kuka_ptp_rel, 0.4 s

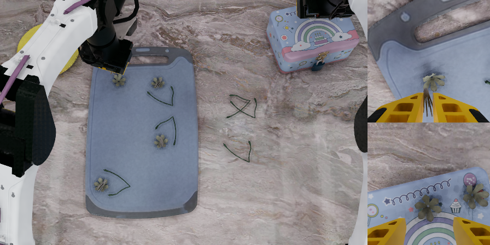R joints 3 134 126 -57 0 0, 553 -277 120, 41 1 -91, 5 -100 1, 45. L joints -18 133 117 -71 0 0, 441 163 64, 3 -1 -100, -30 -95 0, 8. Camera -1 -10 871, 36 2 -93, 1 -100 -2

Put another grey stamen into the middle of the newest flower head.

R: PTP_REL {A1 -0.11, A2 -0.12, A3 0.13, A4 -0.23, A5 0.00, A6 0.22}
R: GRIP(44.8)
L: PTP_REL {A1 -0.31, A2 -0.82, A3 -3.30, A4 4.54, A5 0.22, A6 -0.24}
L: GRIP(3.9)
